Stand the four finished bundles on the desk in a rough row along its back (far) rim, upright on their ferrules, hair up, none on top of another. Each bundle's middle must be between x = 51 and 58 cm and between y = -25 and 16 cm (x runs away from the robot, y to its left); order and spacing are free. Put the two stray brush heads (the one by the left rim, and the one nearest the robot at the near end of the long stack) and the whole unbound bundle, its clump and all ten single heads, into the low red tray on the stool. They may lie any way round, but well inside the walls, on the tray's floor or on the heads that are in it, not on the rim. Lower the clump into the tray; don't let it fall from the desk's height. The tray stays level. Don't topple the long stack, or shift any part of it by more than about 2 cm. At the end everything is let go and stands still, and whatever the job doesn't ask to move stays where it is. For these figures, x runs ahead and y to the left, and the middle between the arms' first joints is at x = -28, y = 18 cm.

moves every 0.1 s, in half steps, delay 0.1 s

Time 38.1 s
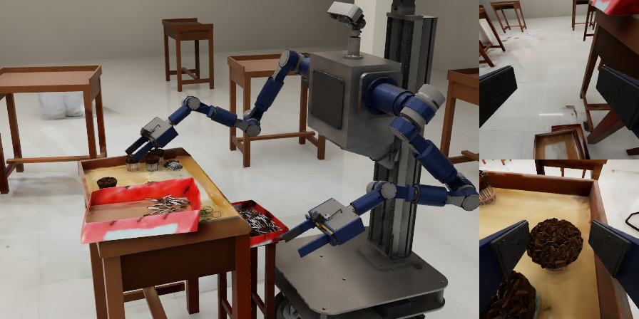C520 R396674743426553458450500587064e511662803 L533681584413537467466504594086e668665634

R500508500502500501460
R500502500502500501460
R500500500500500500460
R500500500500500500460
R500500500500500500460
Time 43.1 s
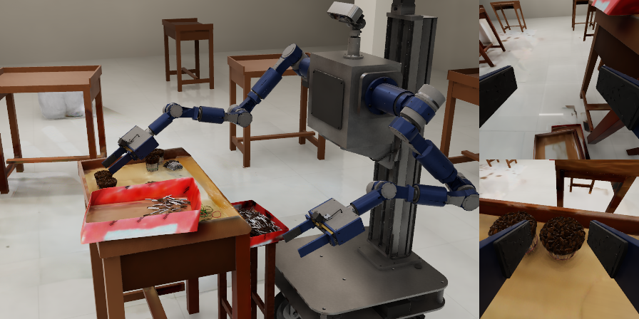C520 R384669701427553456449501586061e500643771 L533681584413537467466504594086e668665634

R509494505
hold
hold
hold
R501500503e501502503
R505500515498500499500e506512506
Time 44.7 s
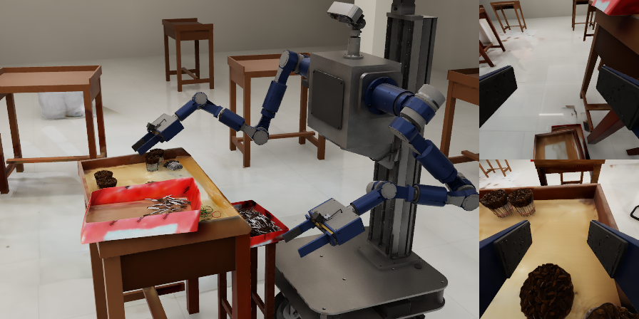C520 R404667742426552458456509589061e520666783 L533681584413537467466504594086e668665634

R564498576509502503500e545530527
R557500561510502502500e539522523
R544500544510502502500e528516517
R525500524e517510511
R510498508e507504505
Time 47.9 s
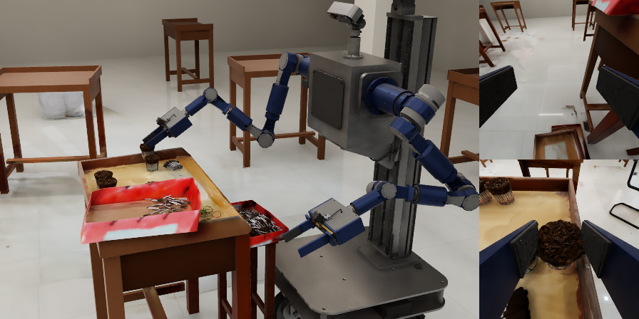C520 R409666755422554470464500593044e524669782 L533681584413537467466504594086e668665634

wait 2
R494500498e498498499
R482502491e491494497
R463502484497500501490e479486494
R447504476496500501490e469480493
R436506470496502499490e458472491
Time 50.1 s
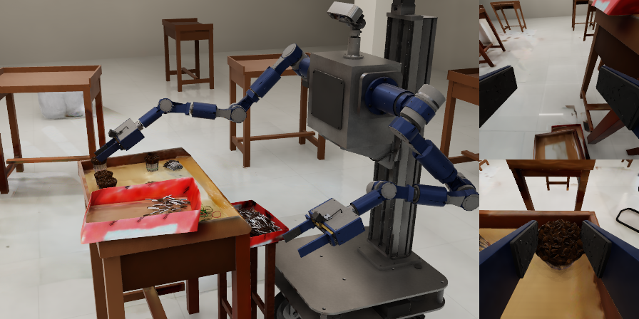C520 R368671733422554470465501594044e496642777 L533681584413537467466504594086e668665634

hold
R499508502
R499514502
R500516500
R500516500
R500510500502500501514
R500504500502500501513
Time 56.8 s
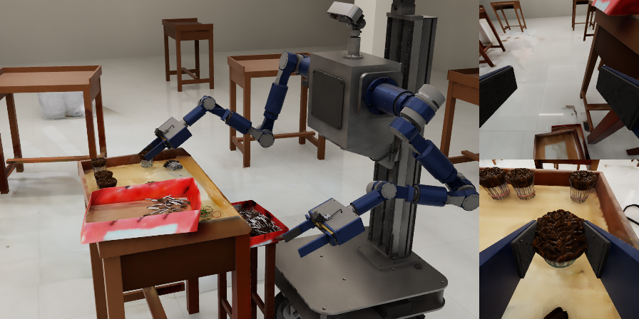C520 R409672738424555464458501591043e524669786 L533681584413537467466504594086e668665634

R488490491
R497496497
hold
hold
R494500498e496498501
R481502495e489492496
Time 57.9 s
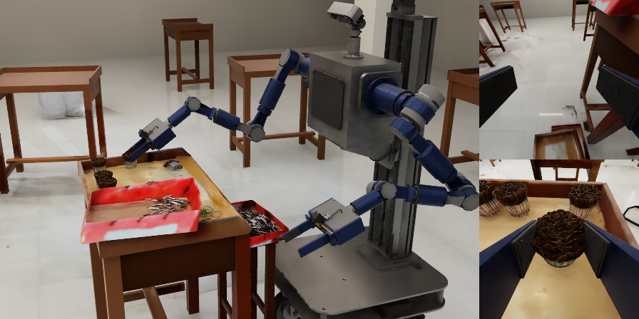C520 R394672732424555464458501591043e513661781 L533681584413537467466504594086e668665634

R436510464e460456475
R442508462e460452475
R450504463e462450476
R458502463502500501490e467452480
R468504465e470456483
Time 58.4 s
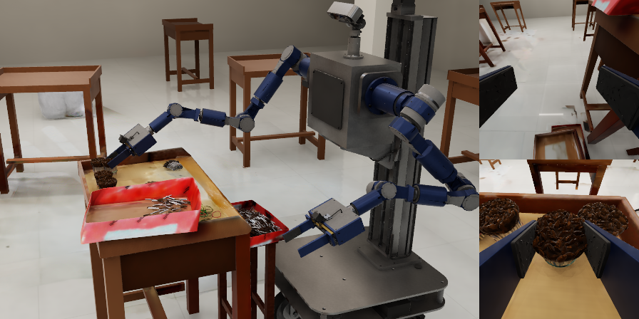C520 R378675723424554464458502591043e503649774 L533681584413537467466504594086e668665634

R475500470502498501490e478462485
R485500477e485472488
R492500487e492484493
R497500497e496494499
hold
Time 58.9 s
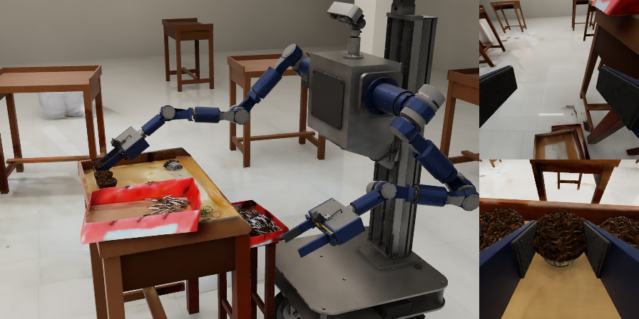C520 R374675716424555464457501590043e499642771 L533681584413537467466504594086e668665634

hold
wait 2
R501506498
R501514498
R500516500
R500516500
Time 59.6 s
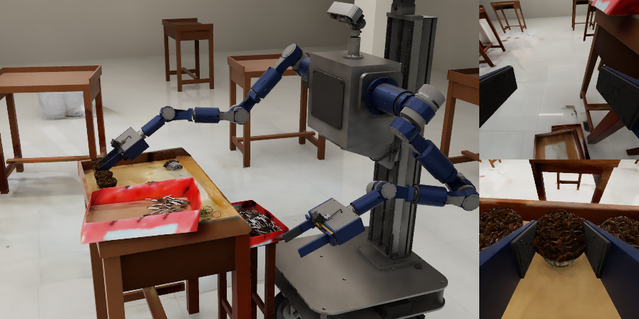C520 R373676716424554464458501591043e499641771 L533681584413537467466504594086e668665634

R500508500500498500514
R500502500500498500513
R501500498500500500508
hold
hold
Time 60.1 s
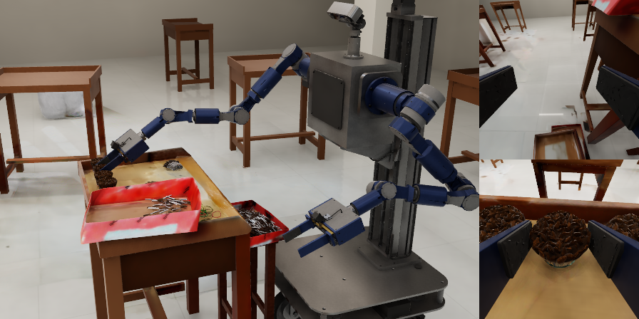C520 R373677715424554463456501590057e499642771 L533681584413537467466504594086e668665634

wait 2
R508490503
R516482508
R532464516502498501500
R547454523
R559452530509486499507
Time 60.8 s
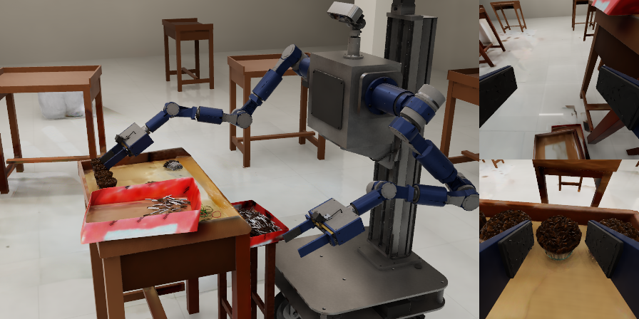C520 R378670718424554463456500590056e501646773 L533681584413537467466504594086e668665634

R569454533517476495507
R572452537518474496509
R572452537518474496507
R564458534517476495507
R557460531516478497506
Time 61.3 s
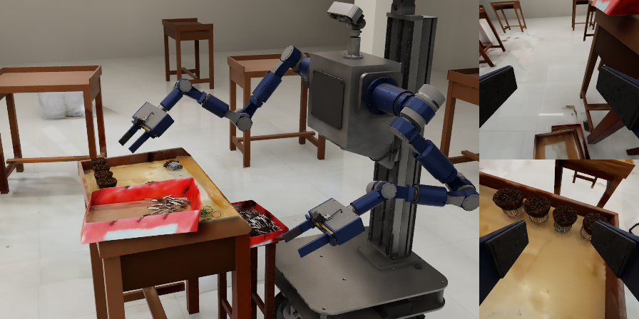C520 R397658727436562456437490577071e501650783 L533681584413537467466504594086e668665634

R543472522511484498500
R527478514507490498500
R512490509
R501498503
hold
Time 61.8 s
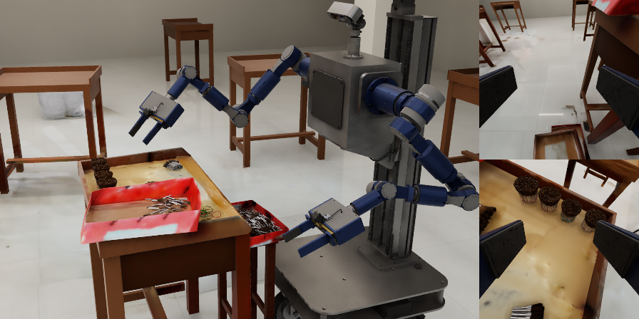C520 R406653731442567454429485569075e498649788 L533681584413537467466504594086e668665634

hold
R501502498502498501500e500500500
R507510492509490499500e496494501
R516520485516480497500e491488501
R525528479524472498500e487484500
R531536479530464498500e485478501
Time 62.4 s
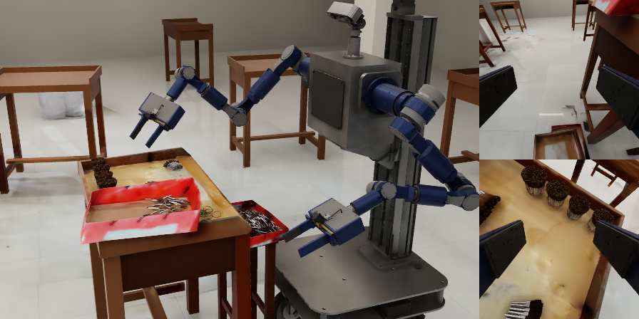C520 R408656729447572454422480559075e497647788 L533681584413537467466504594086e668665634

R538542484535456498500e482474502
R541546492537452497500e480468503
R544546501540450495500e477464504
R546546513541448493500e477462504
R547542523539446491500e478460503
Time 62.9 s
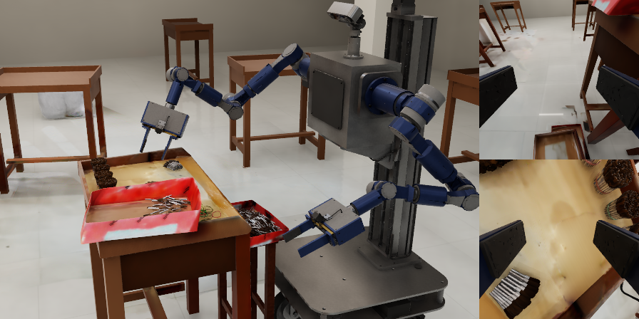C520 R420668726469588464405470509075e492639789 L533681584413537467466504594086e668665634

R543538535540448489500e480458503
R539532544536450488500e481460506
R537524552532454488500e485464507
R532518552528460487500e487468508
R527512548524466487500e488470504
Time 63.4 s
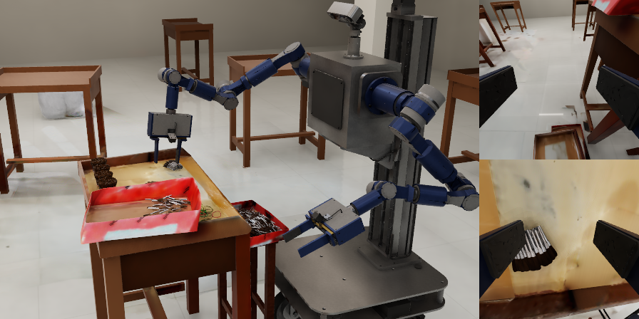C520 R431678737491599486412486455075e487629790 L533681584413537467466504594086e668665634

R522510544519474490500e492478505
R514504533513482492500e494482504
R508502520508490495500e496488501
R504500508e498496499
hold
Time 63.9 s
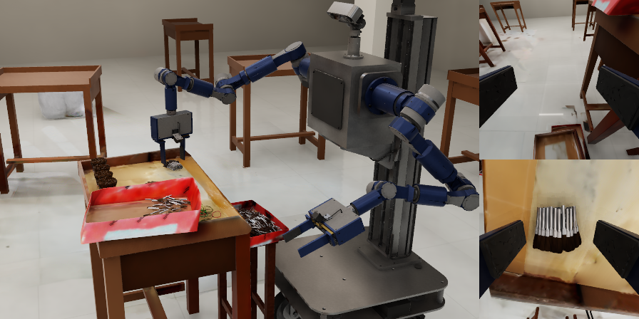C520 R435679746500600499421499439075e485624791 L533681584413537467466504594086e668665634

hold
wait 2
R499508504
R498516510
R498520510500498500500
R499524508
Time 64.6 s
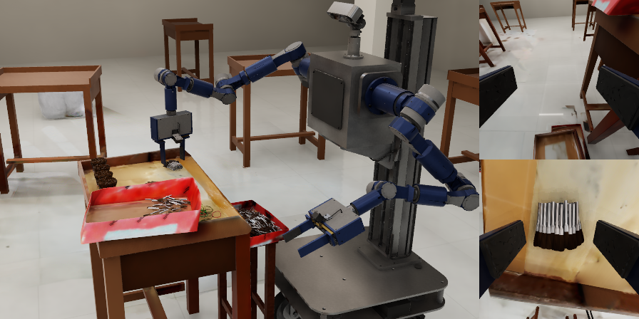C520 R435680747500600499421499438075e485625792 L533681584413537467466504594086e668665634

R498522506
R499522502
R500518500
R500514500
R500508500500500500460
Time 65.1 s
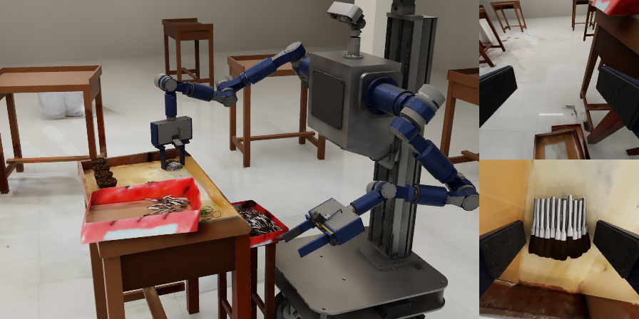C520 R435686748500600499422499438075e486627793 L533681584413537467466504594086e668665634

R500502500500500500460
R500500500500500500460
R500500500500500500460
R500500500500500500460
R504488499
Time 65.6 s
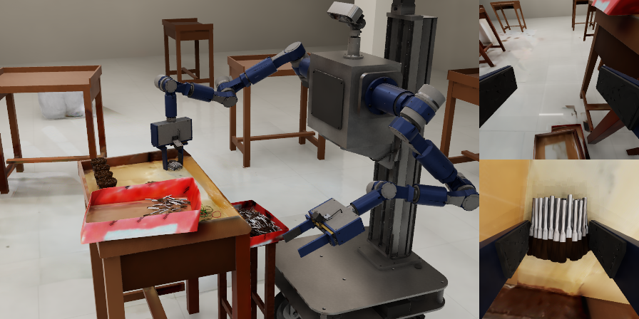C520 R435686748500600498422499438059e486628794 L533681584413537467466504594086e668665634

R509474499
R532464495
R552460491
R560460492
R563458491
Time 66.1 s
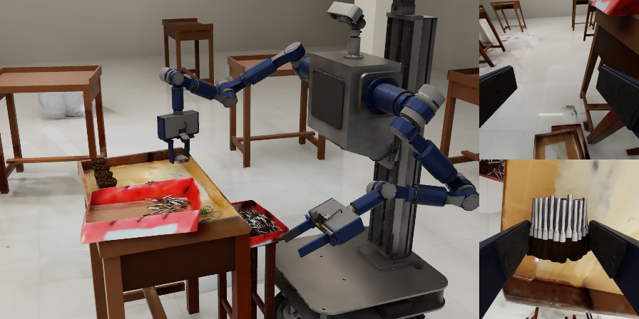C520 R443678746500600499422499438059e487629795 L533681584413537467466504594086e668665634

R565460490
R565460490
R565458490
R565458490
R564460489
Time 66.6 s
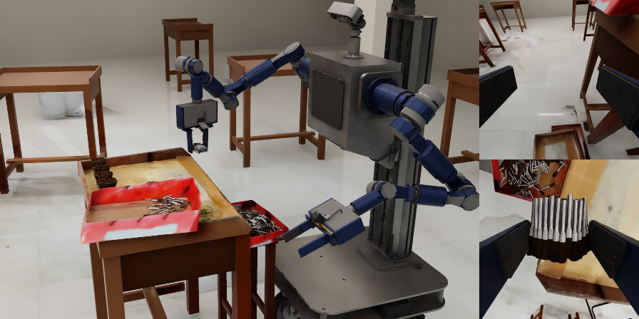C520 R461667745500600499422499438059e488631795 L533681584413537467466504594086e668665634

R561462490
R545472493
R530480494e496488499
R514490497e494488506
hold
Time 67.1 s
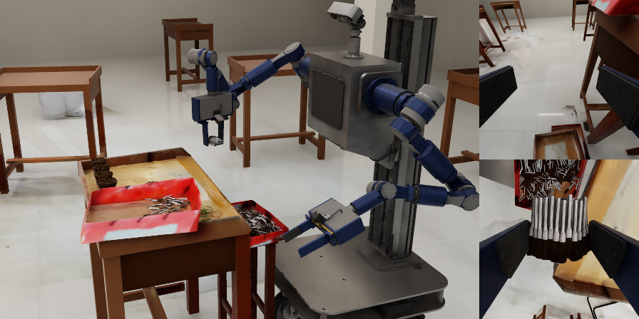C520 R474660742501600499422500437059e488632791 L533681584413537467466504594086e668665634

hold
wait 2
R501518498e506512502
R508564490501502498490e519540507
R518618485503504499490e538572514
R536662483503504499490e559596519
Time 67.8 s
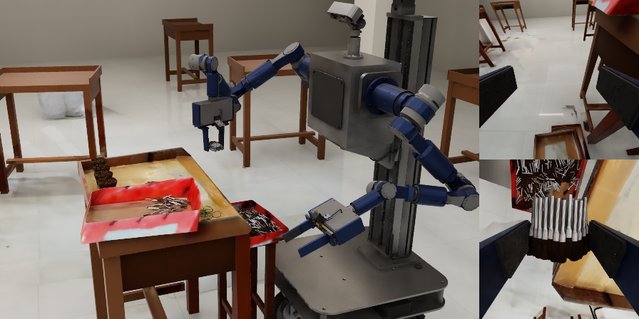C520 R474669741500600499421500438059e491637793 L533681584413537467466504594086e668665634

R558684487e580608527
R577686492e593604532
R593674496500498500490e599592532
R597644497e595574530
R585606499498496499490e578552524
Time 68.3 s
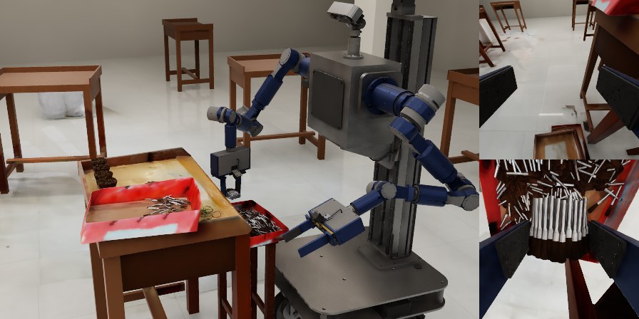C520 R492716738500600500421500439059e512661800 L533681584413537467466504594086e668665634

R555560501e549528518
R523522502e519510507
R503504499
hold
hold
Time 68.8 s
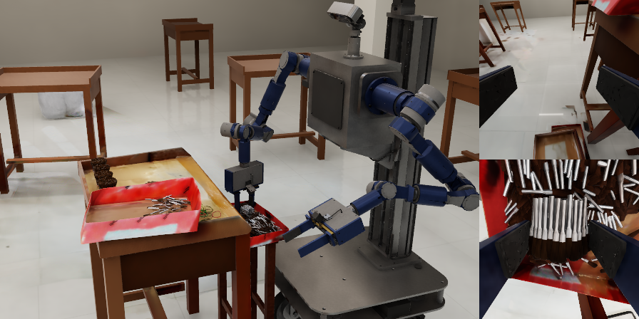C520 R503727738501600499422500438059e522668804 L533681584413537467466504594086e668665634

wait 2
R500510500
R502518501
R502520501
R502522501
R499518502
R499516502
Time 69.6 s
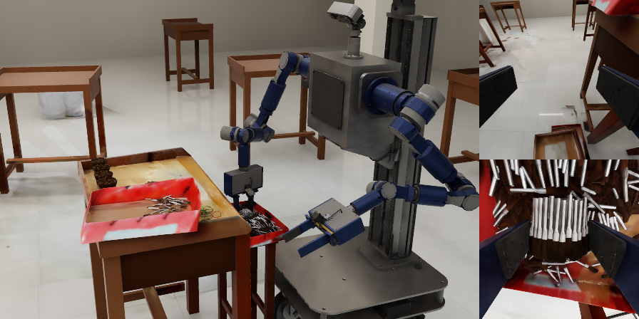C520 R502731738500600499421499439059e523668804 L533681584413537467466504594086e668665634

R500508500500500500515
R500502500500500500515
R502502501500500500508
hold
hold
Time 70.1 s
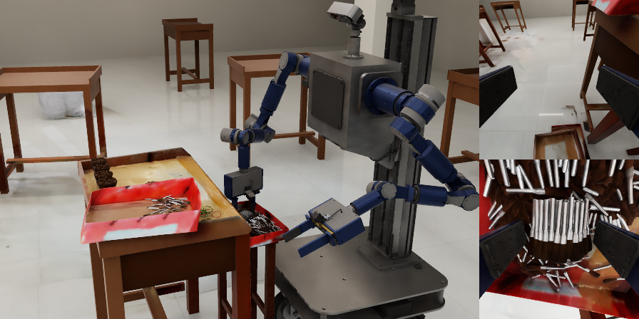C520 R502732737500600498421499438074e524669804 L533681584413537467466504594086e668665634

hold
R500484500
R500468500
R493444489498506499500
R487424478496512499500
R476420460494522498490
R469420444492530497490
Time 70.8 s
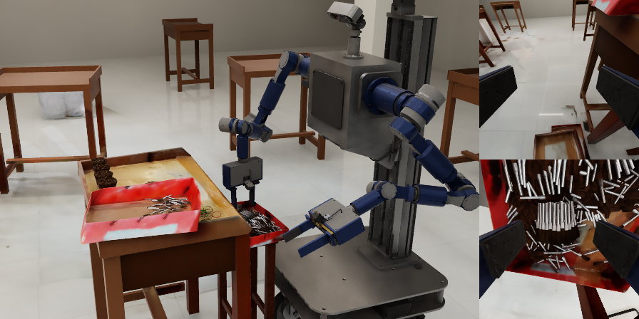C520 R500720735501600498417500444071e520667799 L533681584413537467466504594086e668665634

R469418440492530499490
R470418442492530499492
R470418442491530497490
R469416440491530497492
R471422445492528497492
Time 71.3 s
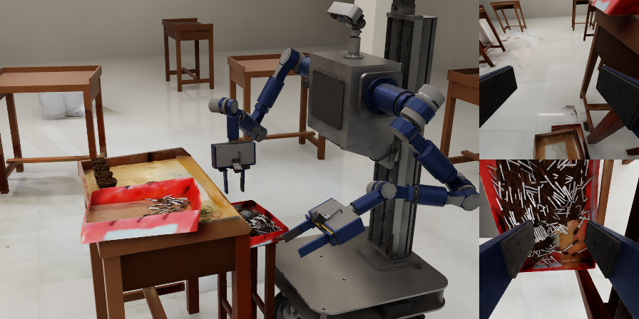C520 R492698719502599489404499470053e514660782 L533681584413537467466504594086e668665634

R473428450492526497494
R479448463494520498495
R486466474496512501500
R494482487
R501496498
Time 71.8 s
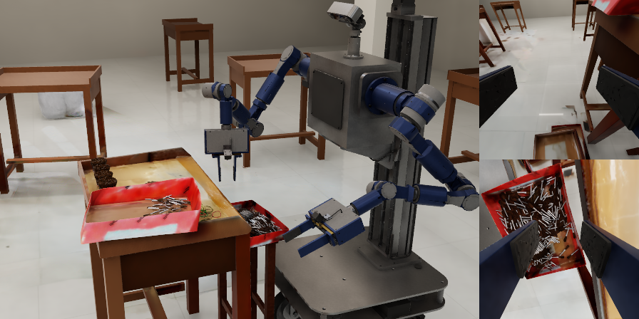C520 R487684709501599484401499488044e510652770 L533681584413537467466504594086e668665634

hold
hold
R491498497e498494495
R471494485500506500500e492486487
R448490473497510501500e490474475
R428486465496512501500e486466467
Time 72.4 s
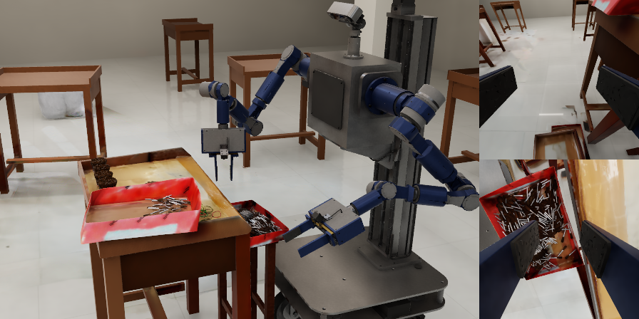C520 R482683707501599484400499492044e509650767 L533681584413537467466504594086e668665634

R418484462496512501500e485456460
R419486460496512501500e486448457
R425488460498510499500e489444455
R438490460e491440454
R454492462e493442459
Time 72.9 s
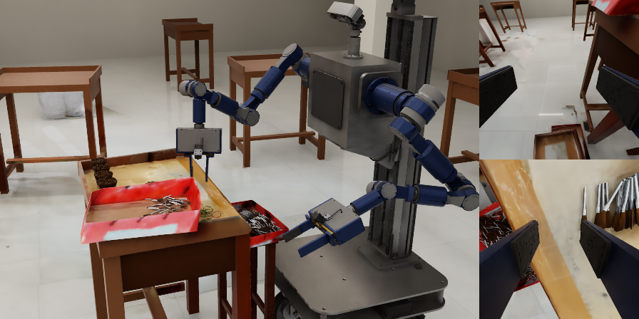C520 R461680697499598481400499502044e505637757 L533681584413537467466504594086e668665634

R469496468501498498500e498448465
R482500472501496498500e500454470
R492500476501496498500e501466479
R497500486e500478487
R500500494e501494496
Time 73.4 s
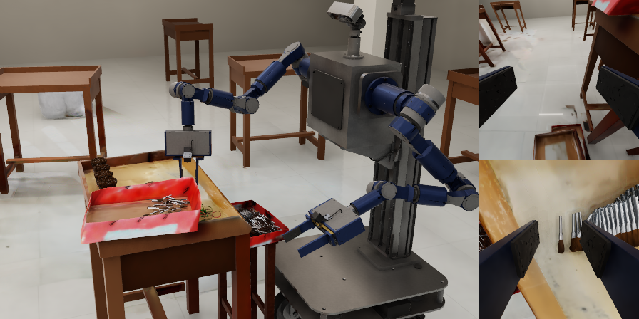C520 R455679690501598482400501501044e505625749 L533681584413537467466504594086e668665634

hold
hold
hold
hold
R500506500500498500488
R502510501500496500488
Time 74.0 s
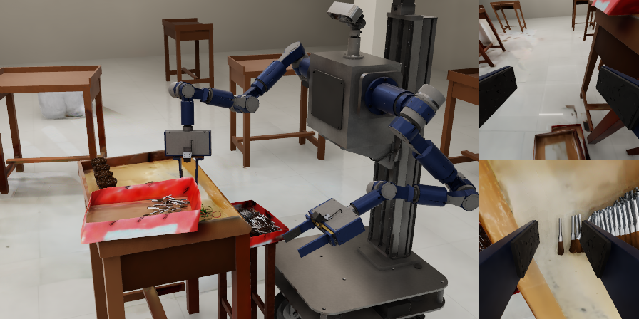C520 R455679689501598482400501500040e505624748 L533681584413537467466504594086e668665634

R501510498500496500482
R501512498500496500485
R501514498500498500488
R501516498500500500492
R501518498
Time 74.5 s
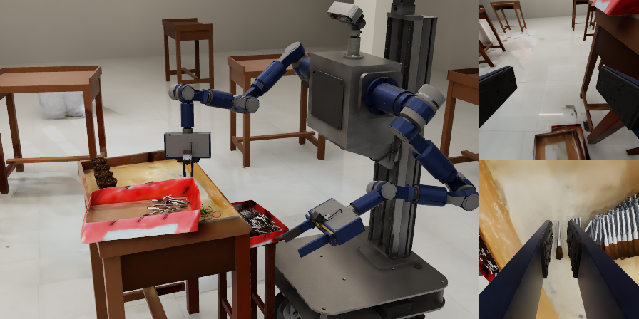C520 R455682688500598481400500497014e505625748 L533681584413537467466504594086e668665634

R501518496
R501516496
R501514498
R500508500500500500487
R500502500500500500487
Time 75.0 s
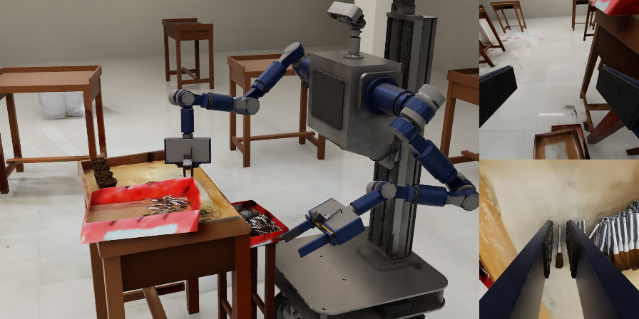C520 R455686688501598481400500497008e505626748 L533681584413537467466504594086e668665634

hold
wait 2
R506486506
R511472510
R535462521
R559452532
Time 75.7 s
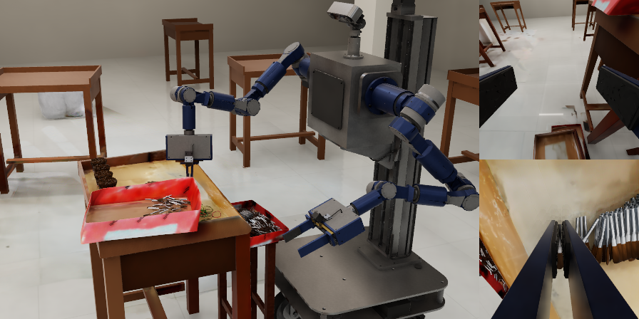C520 R457682690500598481400500497004e506628749 L533681584413537467466504594086e668665634

R571448539
R576448543
R575450540
R569454538
R550468527
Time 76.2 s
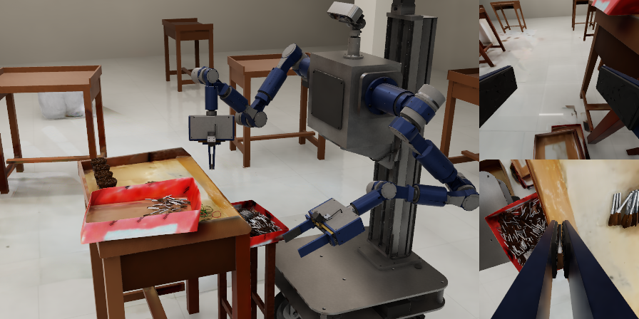C520 R476668700500598482400500497004e512639750 L533681584413537467466504594086e668665634

R532478516
R516490508
hold
hold
hold
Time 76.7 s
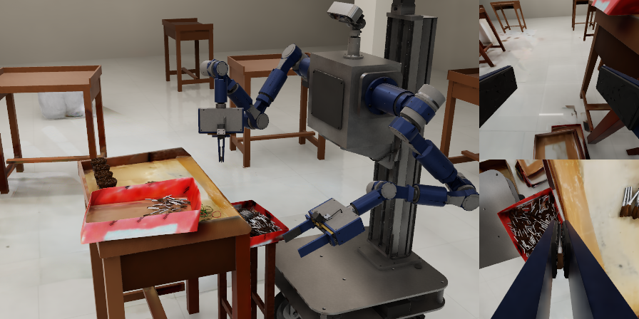C520 R482664704500598482400500497004e514642752 L533681584413537467466504594086e668665634

R497518503501500503497e503512510
R493564512502504505497e511544534
R500618523502506505497e524580564
R519658535502504505497e542600590
R553678543e562606610
R589676543e575596616
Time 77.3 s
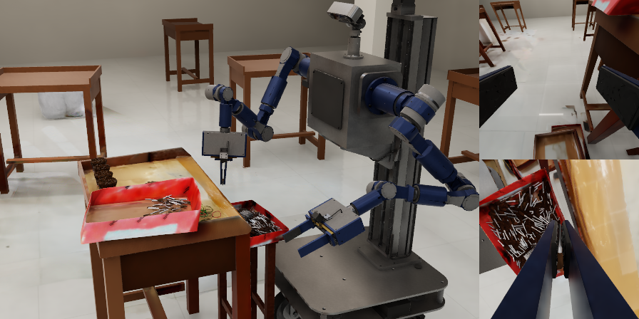C520 R485691708495598483400495500004e521657765 L533681584413537467466504594086e668665634

R610654542500496494497e577574611
R607614534497494490497e565548590
R575568523498496493497e543526558
R530526511e515508523
R504504501
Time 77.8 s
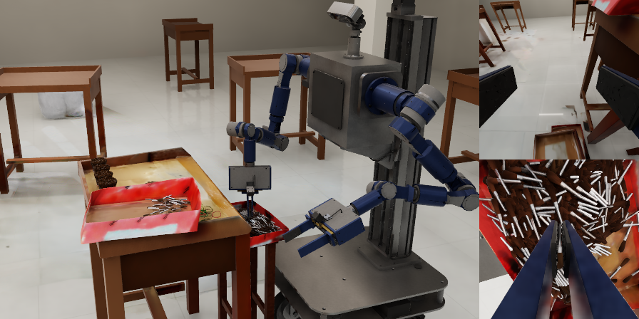C520 R508722717501598482400501497004e537673788 L533681584413537467466504594086e668665634

hold
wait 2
R500508500
R500516500
R501520503
R499522502
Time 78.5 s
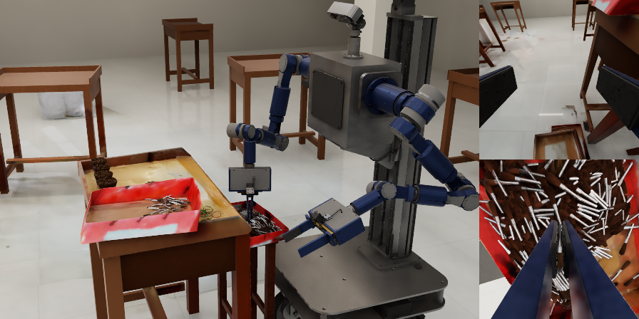C520 R507723716500598481400500498004e537673789 L533681584413537467466504594086e668665634

R499522502
R502520501
R502520501
R500520500
R500512500500498500519
